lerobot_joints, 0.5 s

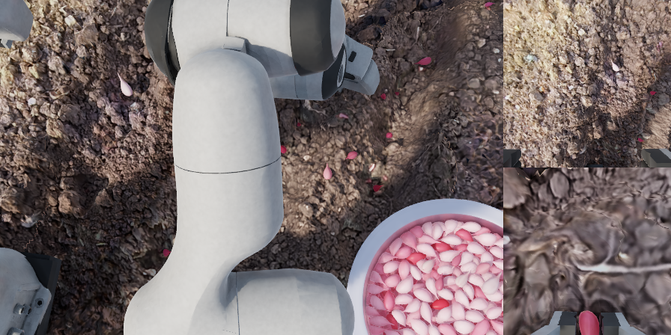R joints 12 57 -18 -118 4 170 59, 505 -326 -1, -7 -25 -97, -29 -92 26, 16. L joints -1 -38 0 -160 0 121 45, 326 205 419, -2 0 -100, -1 -100 0, 78. Camera -9 -225 1161, 26 3 -96, 13 -99 0
{"right_j1.pos": 11.5, "right_j2.pos": 57.3, "right_j3.pos": -18.1, "right_j4.pos": -118.1, "right_j5.pos": 3.9, "right_j6.pos": 169.7, "right_j7.pos": 59.3, "right_grip.pos": 20, "left_j1.pos": -1.0, "left_j2.pos": -37.7, "left_j3.pos": 0.2, "left_j4.pos": -159.6, "left_j5.pos": -0.1, "left_j6.pos": 120.7, "left_j7.pos": 44.6, "left_grip.pos": 100}

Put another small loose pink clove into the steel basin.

{"right_j1.pos": 8.2, "right_j2.pos": 55.0, "right_j3.pos": -15.8, "right_j4.pos": -119.6, "right_j5.pos": 4.5, "right_j6.pos": 170.0, "right_j7.pos": 56.3, "right_grip.pos": 14, "left_j1.pos": -1.0, "left_j2.pos": -37.7, "left_j3.pos": 0.2, "left_j4.pos": -159.6, "left_j5.pos": -0.1, "left_j6.pos": 120.7, "left_j7.pos": 44.6, "left_grip.pos": 100}
